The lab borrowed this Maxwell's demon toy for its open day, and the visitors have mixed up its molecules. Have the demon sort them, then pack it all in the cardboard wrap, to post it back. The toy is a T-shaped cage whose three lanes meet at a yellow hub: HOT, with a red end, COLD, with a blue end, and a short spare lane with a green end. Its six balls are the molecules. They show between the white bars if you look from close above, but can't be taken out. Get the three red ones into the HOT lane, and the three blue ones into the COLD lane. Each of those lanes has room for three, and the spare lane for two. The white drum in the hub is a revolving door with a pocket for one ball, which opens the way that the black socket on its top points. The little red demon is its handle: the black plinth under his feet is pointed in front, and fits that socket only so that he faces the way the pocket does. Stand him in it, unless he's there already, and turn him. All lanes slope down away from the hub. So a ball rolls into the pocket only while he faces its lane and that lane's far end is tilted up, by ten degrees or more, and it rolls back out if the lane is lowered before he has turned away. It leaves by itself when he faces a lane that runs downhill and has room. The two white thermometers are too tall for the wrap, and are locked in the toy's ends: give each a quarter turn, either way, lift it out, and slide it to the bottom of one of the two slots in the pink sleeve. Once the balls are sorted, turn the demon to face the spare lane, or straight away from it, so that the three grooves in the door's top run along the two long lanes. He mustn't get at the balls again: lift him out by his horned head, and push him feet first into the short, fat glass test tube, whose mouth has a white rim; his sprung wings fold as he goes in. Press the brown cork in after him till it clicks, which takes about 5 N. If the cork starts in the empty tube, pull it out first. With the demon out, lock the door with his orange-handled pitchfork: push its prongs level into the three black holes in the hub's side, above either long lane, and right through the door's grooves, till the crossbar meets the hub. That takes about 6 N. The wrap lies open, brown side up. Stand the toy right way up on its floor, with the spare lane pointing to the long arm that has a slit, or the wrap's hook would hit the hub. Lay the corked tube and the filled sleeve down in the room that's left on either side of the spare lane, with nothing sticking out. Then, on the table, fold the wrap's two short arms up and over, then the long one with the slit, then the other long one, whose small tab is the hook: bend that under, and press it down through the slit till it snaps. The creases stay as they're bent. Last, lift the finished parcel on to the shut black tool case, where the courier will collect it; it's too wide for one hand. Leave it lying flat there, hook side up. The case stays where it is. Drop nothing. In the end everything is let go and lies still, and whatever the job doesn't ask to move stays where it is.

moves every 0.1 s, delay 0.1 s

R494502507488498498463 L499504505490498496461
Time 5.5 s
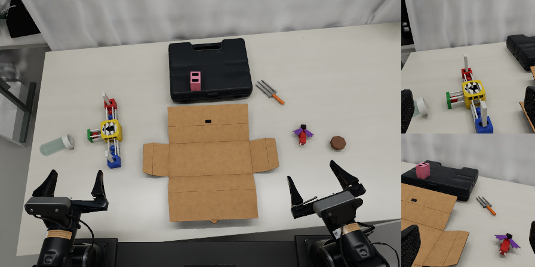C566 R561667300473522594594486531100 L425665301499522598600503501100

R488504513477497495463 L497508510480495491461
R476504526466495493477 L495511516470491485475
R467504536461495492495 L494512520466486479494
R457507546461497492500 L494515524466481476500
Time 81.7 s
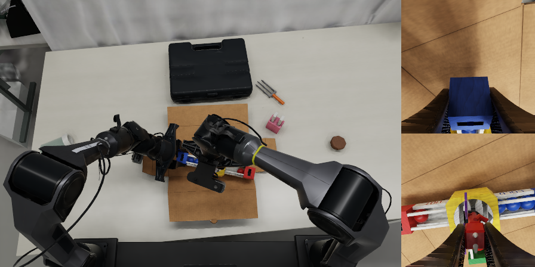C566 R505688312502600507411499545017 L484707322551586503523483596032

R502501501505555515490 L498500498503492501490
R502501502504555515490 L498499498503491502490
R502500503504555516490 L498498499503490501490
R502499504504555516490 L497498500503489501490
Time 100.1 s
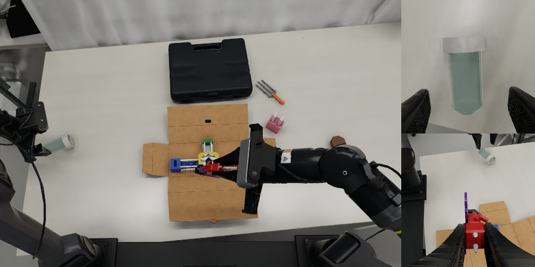C566 R504637294418556515514494599017 L381699332517598508537501407070

L498497498
L498497499
L498497499
L499498499
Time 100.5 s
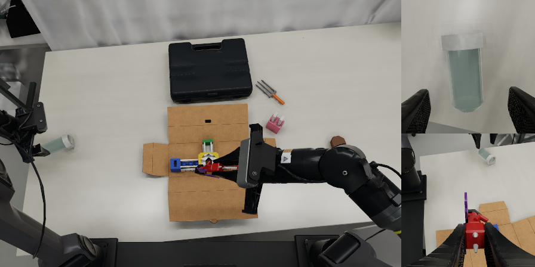C566 R504637294418556515514494599017 L381699332516598507536501407070

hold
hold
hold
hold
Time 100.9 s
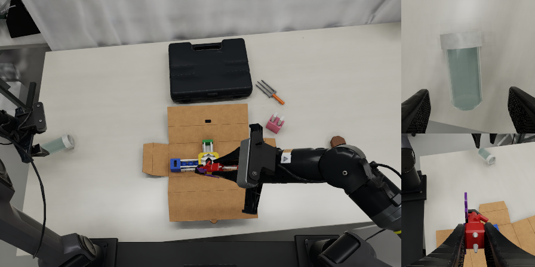C566 R504637294418556515514494599017 L381699332516598507536500407070

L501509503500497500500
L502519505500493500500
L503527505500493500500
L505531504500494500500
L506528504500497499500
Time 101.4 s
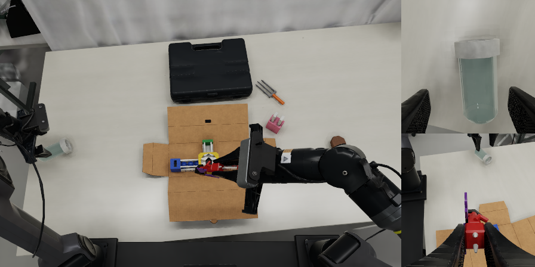C566 R504637294418556515514494599017 L380705333515599507540500408070

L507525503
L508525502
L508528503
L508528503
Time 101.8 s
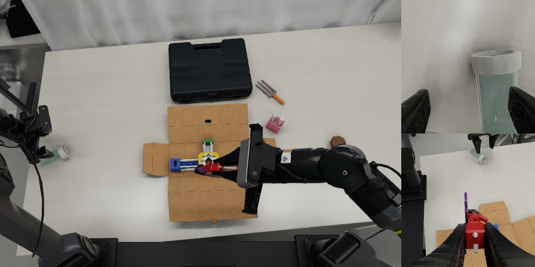C566 R504637294418556515514494599017 L381706333515599507540500408070

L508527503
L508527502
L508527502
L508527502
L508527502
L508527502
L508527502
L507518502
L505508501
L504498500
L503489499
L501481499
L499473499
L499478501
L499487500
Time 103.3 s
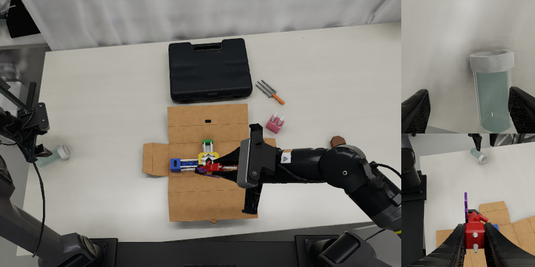C566 R504637294418556515514494599017 L381700333516598506540499408070

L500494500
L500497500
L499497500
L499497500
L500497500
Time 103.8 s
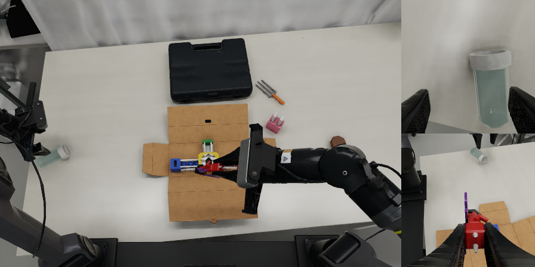C566 R504637294418556515514494599017 L381699333517598506541499409070

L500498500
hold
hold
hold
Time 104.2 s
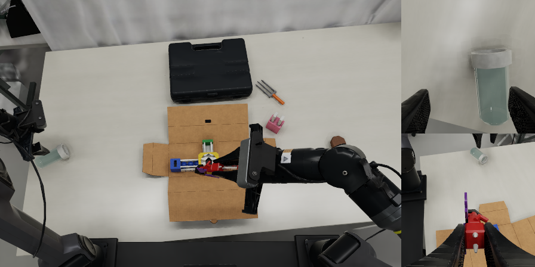C566 R504637294418556515514494599017 L381699333516598507541500409070

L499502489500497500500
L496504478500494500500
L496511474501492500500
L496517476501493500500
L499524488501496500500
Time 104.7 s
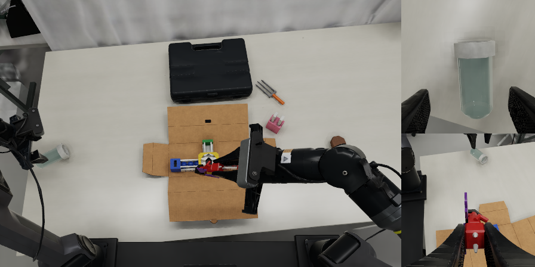C566 R504637294418556515514494599017 L380701324516598507548498412070

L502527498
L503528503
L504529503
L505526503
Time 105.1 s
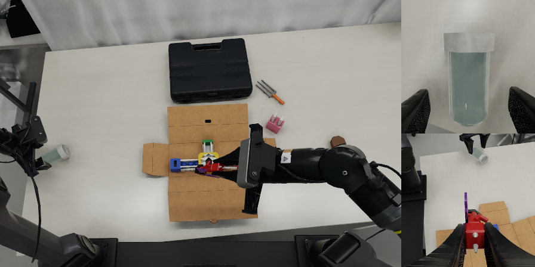C566 R504637294418556515514494599017 L379708324515598509551500414070

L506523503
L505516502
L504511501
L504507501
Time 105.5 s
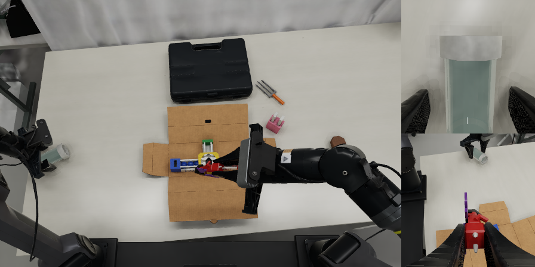C566 R504637294418556515514494599017 L380712324515598509551500414070

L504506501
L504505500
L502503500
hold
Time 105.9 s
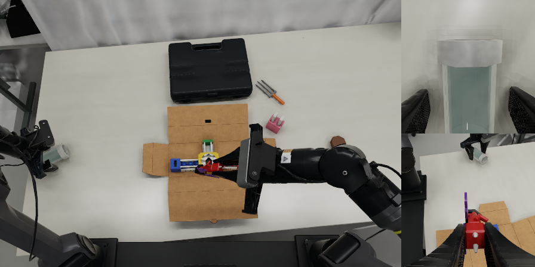C566 R504637294418556515514494599017 L381713324516598509550500413070

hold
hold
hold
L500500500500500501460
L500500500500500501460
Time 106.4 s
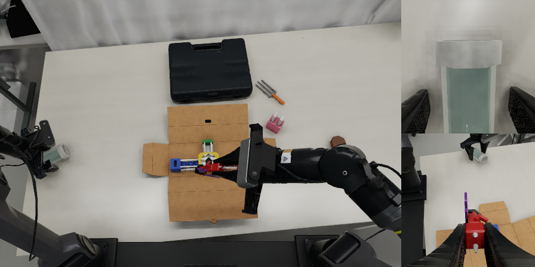C566 R504637294418556515514494599017 L381714324516598509550500413056

L500500500500500500460
L500499499500500500461
L499499499500500500461
L500499499500500500461
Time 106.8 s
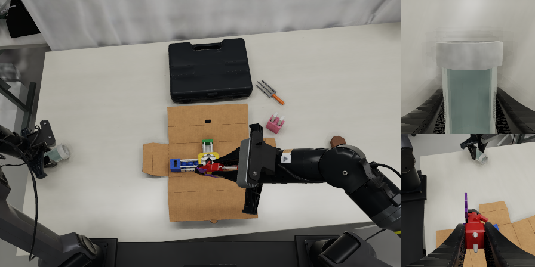C566 R504637294418556515514494599017 L381714324515598509550500413040

L500487499
L501474499
L517467495501499497490
L531465492503499495490
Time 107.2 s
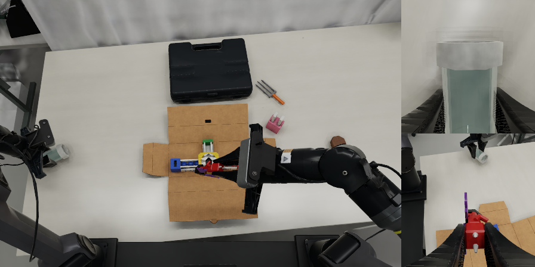C566 R504637294418556515514494599017 L382709324516598509549500413040

L551467487505500491490
L566469483506500488490
L572469482507501487490
L573468483509503488490
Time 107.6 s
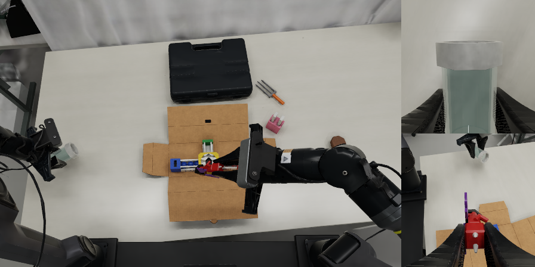C566 R504637294418556515514494599017 L401699319525596515550500414040

L572468484510505489490
L573468484512507489490
L573468483513509489490
L573468483514511488490
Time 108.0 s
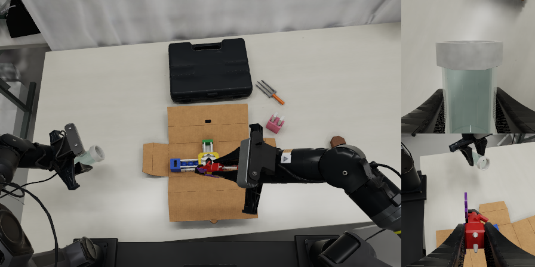C566 R504637294418556515514494599017 L424689314537590525545506411040

L573467483514514488490
L573467483513516487490
L573466482512519486490
L573466480510521485490
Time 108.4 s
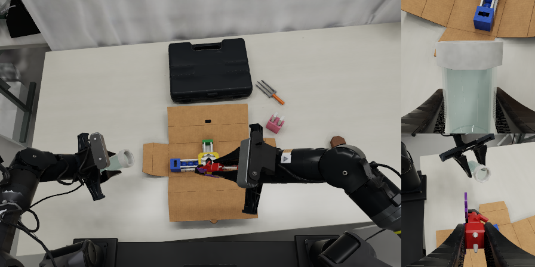C566 R504637294418556515514494599017 L447680308552580530530515406040

R494505501 L573466480507522484490
R487511503 L573465479505523483490
R482516505 L565467482503521484490
R479519506 L556468486502519485490
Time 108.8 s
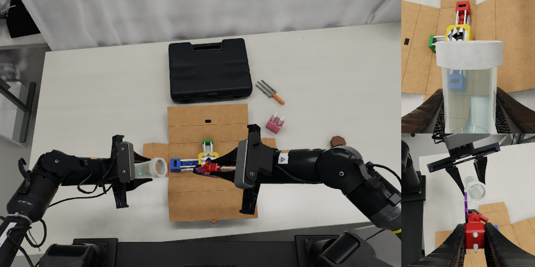C566 R502639294418555515514493599017 L470671301570569518508518402040

R485514505 L535478493501511490490
R491507504 L519486498500506494490
R496503502 L508491501501502497490
R497502501 L505493502
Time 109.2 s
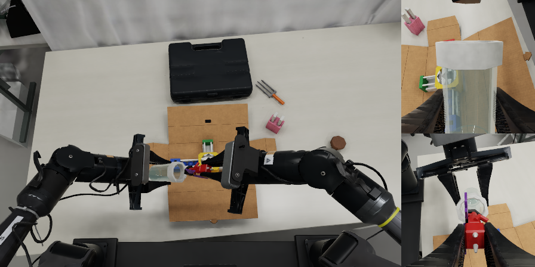C566 R499642295418556515514494599017 L478667299576564512500518402040

R498502501 L504493502
R498502501 L503493502
R498502501 L503494502
L502496501
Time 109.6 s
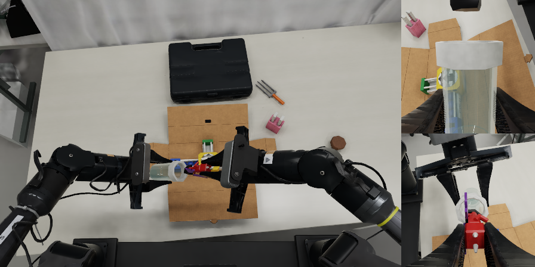C566 R498642295418556515514494599017 L479666300577563512500519402040

L501498500
hold
hold
hold
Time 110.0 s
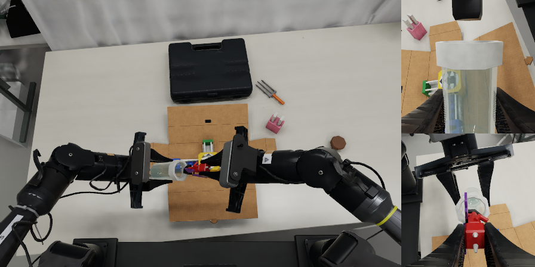C566 R498643295418556515514493599017 L479665300577562512500519402040

hold
R498502500
R496503500501500499490
R495504500
R495505500
R495506501
R496506502
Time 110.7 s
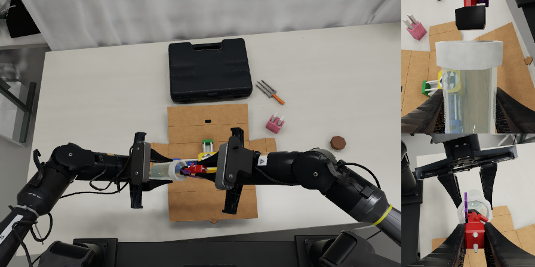C566 R496644295418556515513493599017 L479665300577562512500519402040

R496506502
R495506502
R495505502
R495505502
